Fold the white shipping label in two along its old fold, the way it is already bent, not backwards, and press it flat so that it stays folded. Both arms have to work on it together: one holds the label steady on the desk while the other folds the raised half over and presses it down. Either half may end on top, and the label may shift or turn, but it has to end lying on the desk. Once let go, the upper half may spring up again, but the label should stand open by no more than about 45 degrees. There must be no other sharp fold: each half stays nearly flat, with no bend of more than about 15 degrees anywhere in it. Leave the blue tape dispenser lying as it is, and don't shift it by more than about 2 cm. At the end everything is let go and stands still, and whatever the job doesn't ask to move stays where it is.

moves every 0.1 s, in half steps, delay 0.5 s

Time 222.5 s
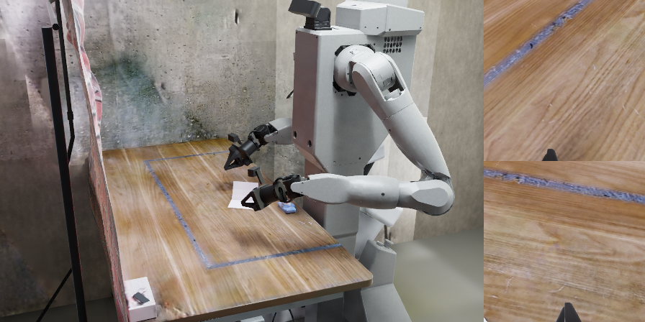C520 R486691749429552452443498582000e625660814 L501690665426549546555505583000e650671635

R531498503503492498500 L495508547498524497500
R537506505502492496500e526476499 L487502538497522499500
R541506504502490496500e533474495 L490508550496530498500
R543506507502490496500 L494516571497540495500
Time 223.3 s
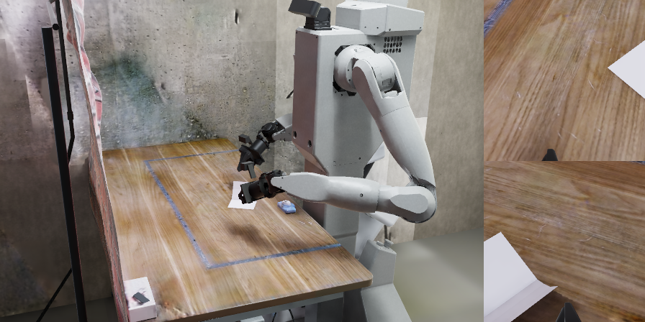C520 R499693752438557446434499575000e633650820 L499693685449554567581504559000e634673625

R521500503501494497500 L500514536498524497500
R520502501 L489502527498518501500
R517502501502496499500e529504450 L490502521498514501500
R514500500 L494506521499514498500
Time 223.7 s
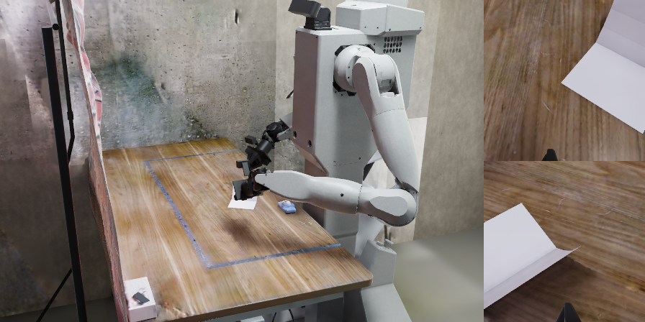C520 R506696753443560444430500571000e637645822 L498694695466556575592503540000e620674621

R512500499499498498500 L496504519501512497500
R504498499 L499504513500506500500
R506500501e513504470 L498504511500504500500
R509500499e518504459 L502504513500506500500
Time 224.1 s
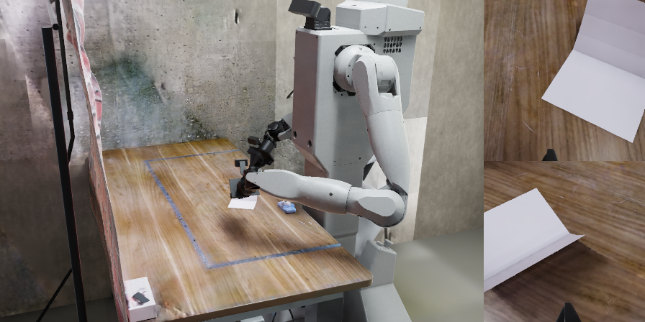C520 R510696754447561442426500568000e640644818 L498696701478558579597502526000e612674620

R509500499500500500500 L501506519500508500500
R508500497 L498504516500508500500
R505498497e507502478 L497502509
R503498498e507504478 L501502504
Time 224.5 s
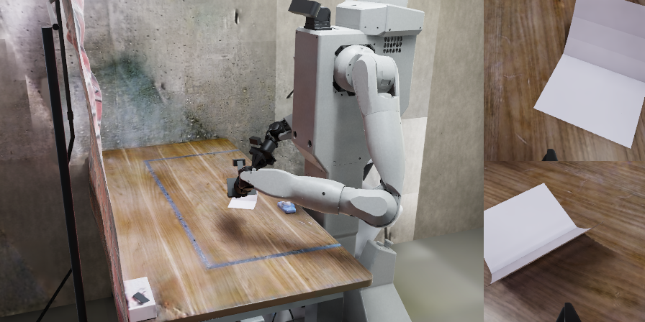C520 R512697754448562441425501566000e644644812 L497697704484558580598501520000e607675621

R501496497
R499496496 L504504502
R499496496 L502504503
L502504503
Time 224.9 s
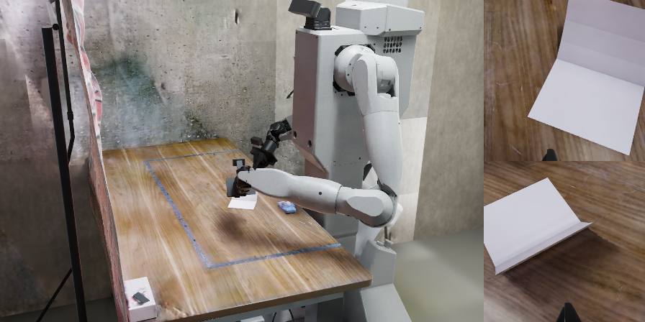C520 R513697755449562441425501566000e646645807 L497697706487558580599500516000e605675621

L503502501
L501502502
hold
R489520488500488500500 L507520522
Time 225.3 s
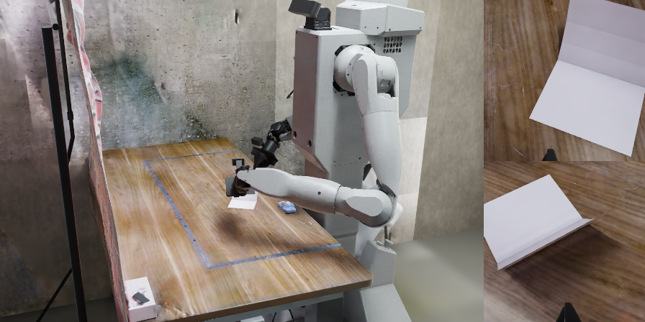C520 R514697755449562441425501566000e647645805 L497697706487558580599501515000e604675621

R481542474500476500500 L515540541
R476540478501478502500e449546514 L515538541
R475530483501480502500e455544504 L516538535
R481524479498482501500 L508536523
R482526483500482500500 L503536519
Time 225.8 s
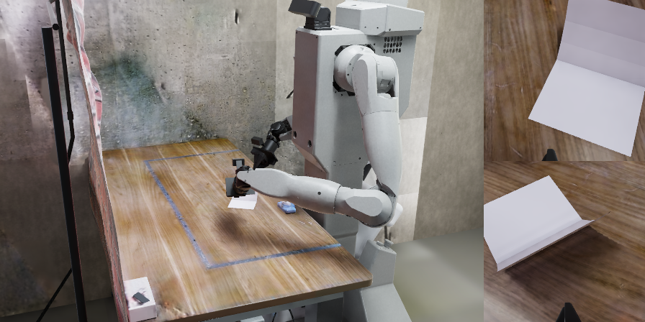C520 R514697754449562440424501565000e646646805 L497698707488559580599501515000e604675622

R484518491501488502500 L503524515
R487512492501488502500e476522497 L504520514
R492512491500488500500e481522489 L504520509
R492512491499492498500 L502520506
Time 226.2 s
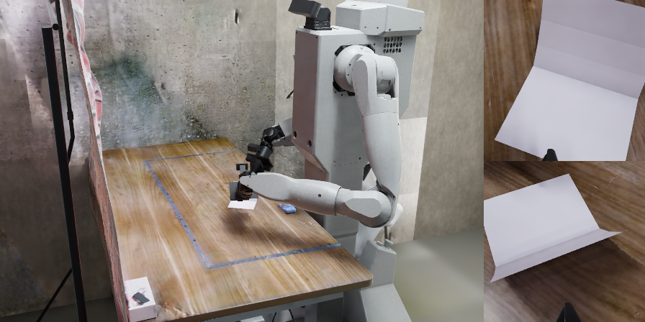C520 R510704750459562433415501553000e638653809 L500706714489558580599500514000e606677626

R488506493498494501500 L503518505
R494508494500492500500 L503516508
R494510494500490500500 L502516506
R493508493500492500500e483516492 L502516506
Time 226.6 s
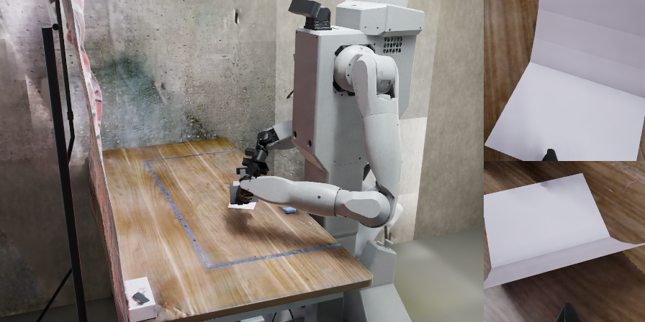C520 R508707748466562430410501544000e631657811 L500710717488558580599500514000e606678628

R492506496500494500500e490514485 L502512503
R495502496 L501506502
hold
hold
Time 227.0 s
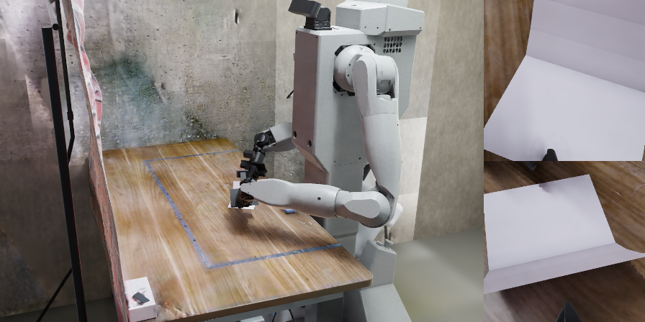C520 R507709746469562428408501540000e628660811 L501713718488558580599500514000e607679629

hold
hold
L501508502
R499502503 L501514502
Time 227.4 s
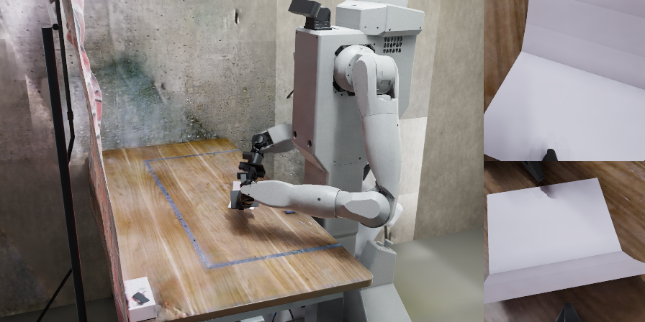C520 R506710745472562426407501536000e626662810 L501715718488558580599500514000e607679630

L501516502
R498500501 L501514502
R496500491e503510476 L501512497
R495500482e501514468 L499510496
R491494465 L501510494
R492490455 L501508494
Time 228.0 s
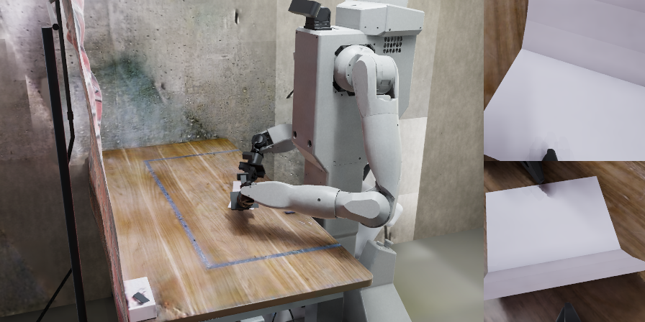C520 R506710745472562426407501536000e626662810 L501717718488558580599501515000e607679630

R490492449 L501508494
R486492449 L501508497
R489504454 L499506496
R489512462 L499506496
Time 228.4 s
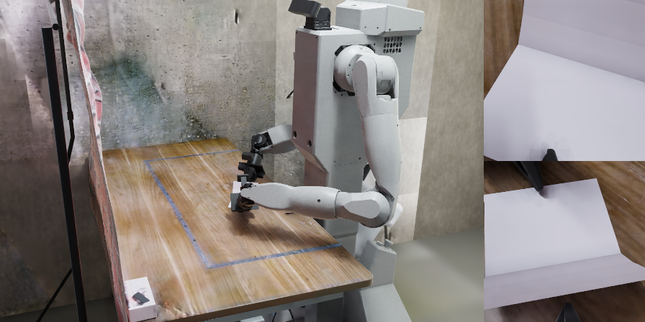C520 R506710744472562427407501536000e626663806 L501718719488558581599501514000e607679631

R494512477 L501506497
R498518489 L501506497
R498522494 L501504497
R501520494 L501504497
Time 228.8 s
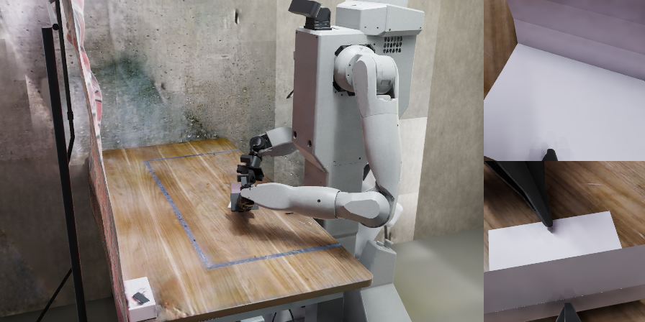C520 R504710734473562426407501536000e624666803 L501718719488558581599501514000e607679631

R499516496 L501504497
R500514500 L502504499
R500516500
R500512500
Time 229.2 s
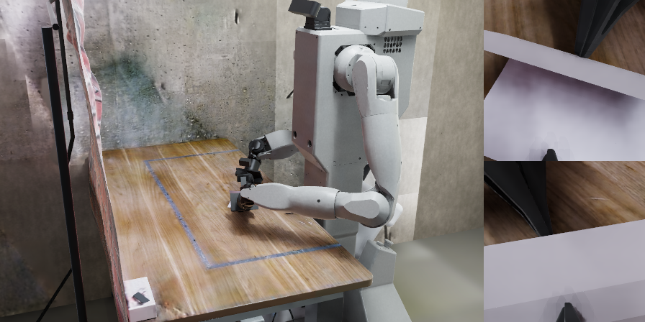C520 R503712731472562427407501536000e622668800 L501718719488557581599501514000e607679631

R500512500
R503514501
R503512501
R503508501
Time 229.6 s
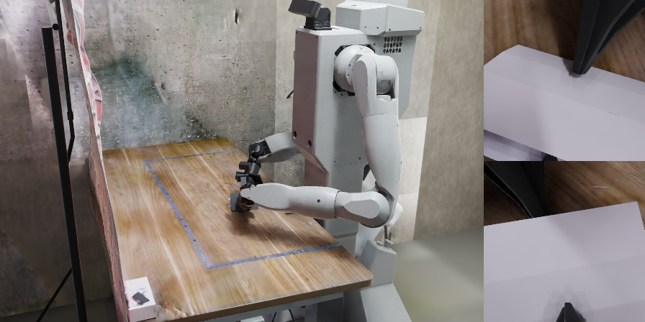C520 R503716730472562427407501536000e622668800 L501718719488557581599501514000e607679631

R502506499e505500489
R502506499e505500489
R502506499
R503506501
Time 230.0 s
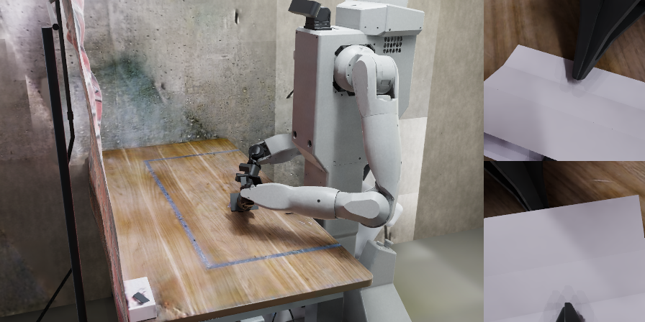C520 R503717731472562426407500536000e622669799 L501718719488557581599501514000e607679631

R501506502
R501504502
R501504502
R503504501
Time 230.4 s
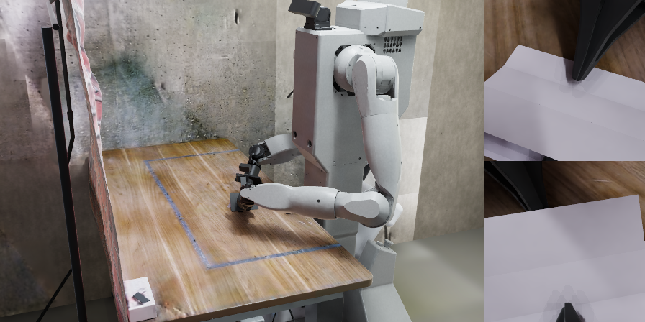C520 R503717730472561426407500536000e622669798 L501718719488557581599501514000e607679631

R501504502
R501504502
R501504502
R501504502
R501504502
R501504502
R501504502 L501494494
R501504502 L502486489
R501496502 L506480472
R501486502 L508478458
R506460516503500501540 L506460448503500501540
R510434527501500502540 L505438449502500503540
R517416547498500504540 L503418462505502504540
R521414561498500504540 L503412472505504504540
R519446540498498501540 L499438488505504504540
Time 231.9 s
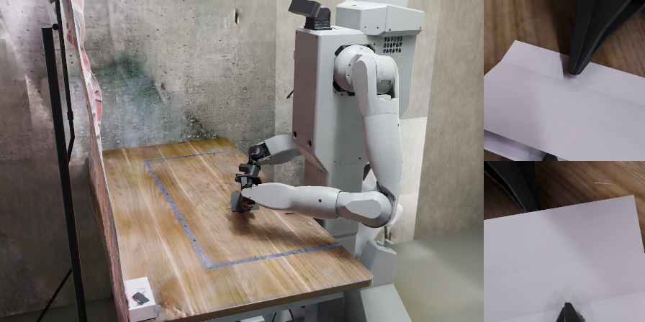C520 R503717730472561426407501536000e622669798 L502718716488559580599500515000e608678629

R512476511498498501534 L498462501505502504534
R503490493497498499517 L497478507505502504517
R498488494497500502506 L497478509505502504506
R498488494 L495476511505502504500
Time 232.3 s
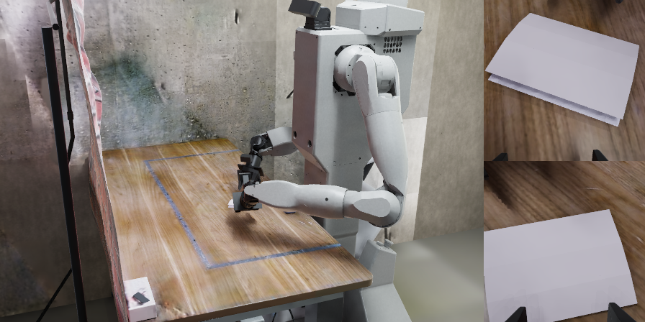C520 R505707737472562427407501537049e625666801 L503710705488560579599499516049e612675622

R498488494 L495476511505504504500
R498490497 L497482507
R499494498 L498488504
R499496498 L499494503
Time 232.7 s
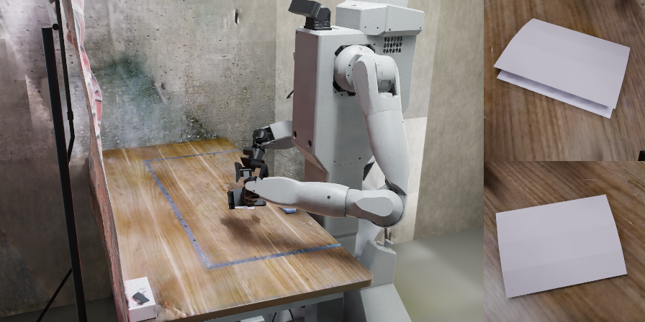C520 R507704741472563428407501536088e628663805 L504707703488560579599499516089e612674620

hold
hold
hold
hold
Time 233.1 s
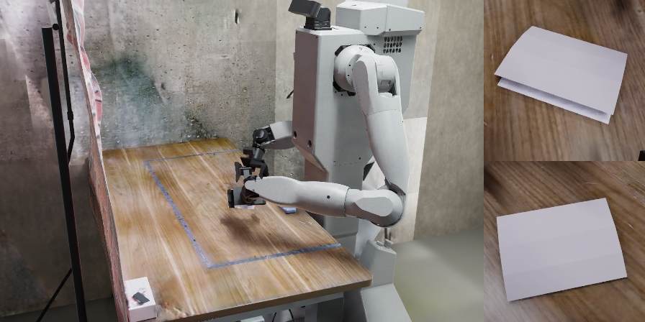C520 R507703741472562427407501537088e628663805 L504705703488559580599500515089e612674620

hold
hold
hold
hold
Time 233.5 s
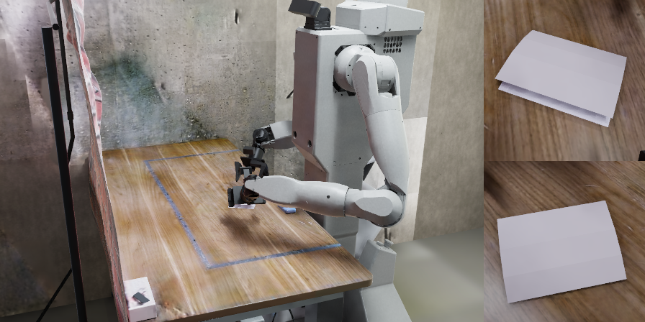C520 R507703741472562427407501536088e628663805 L504705704488559580599500515089e612674620

hold
hold
hold
hold
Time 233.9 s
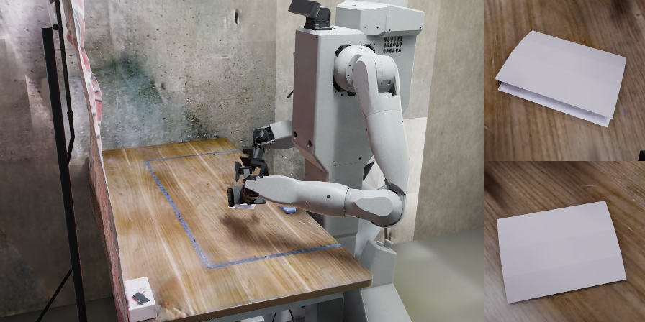C520 R507703741472562427407501536088e628663805 L504705704488559580599500515089e612674620

hold
hold
hold
hold
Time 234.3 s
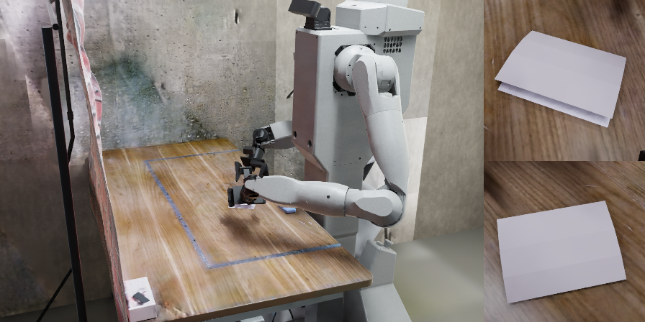C520 R507703741472562427407501537088e628663805 L504705704488559580599500515089e612674620

done
